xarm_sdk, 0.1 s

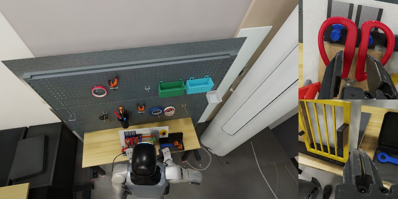R 213 -85 126, 78 47 -42, 46 -88 -13, 0. L 242 125 178, 97 18 -15, 18 -98 -4, 30. Camera -149 -17 1328, 57 2 -82, 4 -100 0
right.set_servo_cartesian([213.0, -85.1, 126.2, -163.1, -64.0, 12.4])
right.set_gripper_position(0)
left.set_servo_cartesian([241.9, 124.6, 178.1, -166.0, -81.4, -3.4])
left.set_gripper_position(310)

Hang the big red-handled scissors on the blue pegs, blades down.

right.set_servo_cartesian([212.7, -85.0, 126.0, -163.0, -64.0, 12.2])
left.set_servo_cartesian([253.0, 129.1, 169.8, -165.1, -80.8, -3.2])
left.set_gripper_position(187)
